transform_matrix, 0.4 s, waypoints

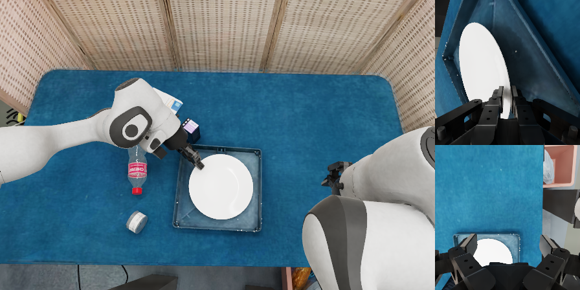R 331 -242 301, 1 0 -100, -100 -2 -1, 85. L 471 74 59, -35 -54 -76, 45 62 -65, 10. Camera 216 -14 875, 37 4 -93, 10 -99 0
right matrix: 0.018 -1.000 0.007 0.331 -1.000 -0.018 0.001 -0.242 -0.001 -0.007 -1.000 0.301; gripper: 0.085
left matrix: -0.823 0.448 -0.349 0.471 0.568 0.618 -0.544 0.074 -0.028 -0.646 -0.763 0.059; gripper: 0.010

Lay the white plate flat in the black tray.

left matrix: -0.833 0.459 -0.309 0.465 0.554 0.689 -0.468 0.082 -0.002 -0.561 -0.828 0.040; gripper: 0.000
